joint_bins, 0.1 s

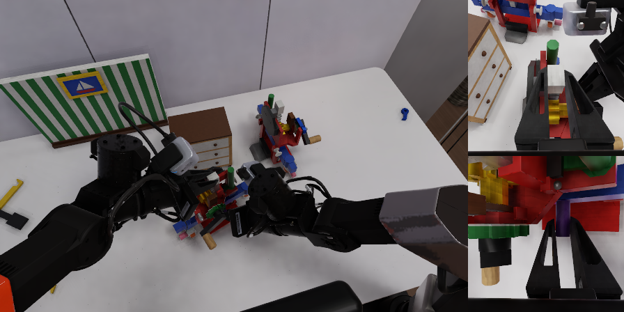R joints 47 104 -47 -16 2 39, 284 -22 56, 47 56 -68, 26 -83 -50, 13. L joints -37 102 -68 -1 -30 21, 316 0 169, 27 -83 -49, -95 -31 0, 14. Camera 58 25 663, 51 -13 -85, -26 -97 0

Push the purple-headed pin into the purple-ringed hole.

128 128 126 132 128 128 71 128 128 128 128 128 128 0
